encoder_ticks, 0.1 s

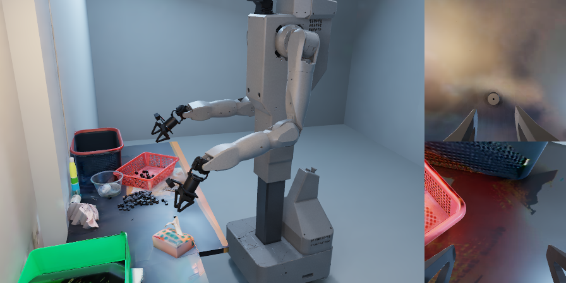R joints 5 -9 0 97 0 -41 1, 598 -295 139, 77 -8 -63, 2 -99 15, 89. L joints 13 15 0 -67 8 49 8, 669 361 43, 52 0 -85, 0 -100 0, 36. Torso joints -170. Base. Camera 1083 1792 884, -35 -87 -34, -93 37 0
2107,1945,2045,3148,2051,1582,2056,89,2197,2214,2042,1287,2135,2602,2139,36,-170,0,0,2048

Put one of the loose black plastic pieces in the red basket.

2107,1945,2045,3148,2051,1582,2056,89,2211,2214,2039,1318,2134,2584,2139,36,-170,0,0,2048
